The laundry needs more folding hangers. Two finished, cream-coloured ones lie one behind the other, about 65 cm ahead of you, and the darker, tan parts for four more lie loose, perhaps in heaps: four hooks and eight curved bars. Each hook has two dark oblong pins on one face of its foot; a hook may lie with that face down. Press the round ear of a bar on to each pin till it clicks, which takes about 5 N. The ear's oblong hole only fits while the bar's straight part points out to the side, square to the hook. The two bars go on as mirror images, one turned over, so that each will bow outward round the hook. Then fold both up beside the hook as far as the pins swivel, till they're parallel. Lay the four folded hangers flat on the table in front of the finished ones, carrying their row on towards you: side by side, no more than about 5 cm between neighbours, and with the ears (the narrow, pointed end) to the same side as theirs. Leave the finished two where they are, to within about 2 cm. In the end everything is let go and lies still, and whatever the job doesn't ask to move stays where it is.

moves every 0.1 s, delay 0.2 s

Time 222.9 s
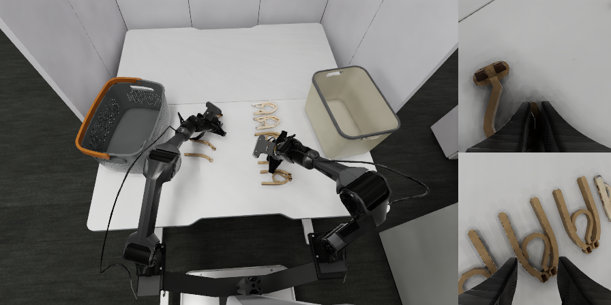C561 R542721372492589546536460584034 L491746425548571552574499432010

R484467502513506521500 L500486498
R484466501512505522500 L500471498
R483465498511504523500 L512459489500499499491
R482465495510503524500 L524450481501499498491
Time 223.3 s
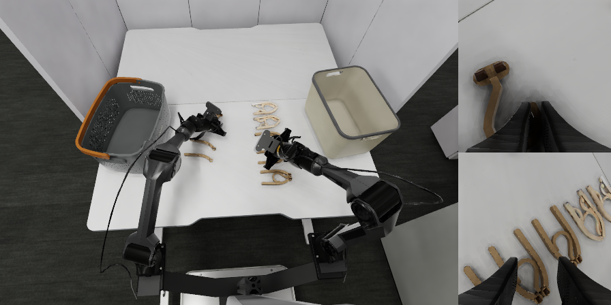C561 R538712374478577559552458575034 L491746425548571551574499433010

R484468493508502521500 L532459473501498497491
R486472492507501519500 L534471469501497496491
R487475491506500517500 L530480468501496496491
R490483492504500512500 L519486480501497497491
